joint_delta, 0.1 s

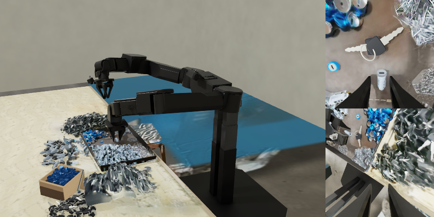R joints -101 46 88 -79 -114 -7 88, 622 -228 171, 0 37 -93, 48 -81 -33, 26. L joints 98 -11 -111 65 95 -35 -67, 628 3 18, 1 -9 -100, -100 -5 -1, 30. Torso joints 200. Base. Camera 1017 1677 802, -33 -88 -34, -93 36 0

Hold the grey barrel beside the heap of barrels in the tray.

R500500500500500500500501 L496500498499497500502499
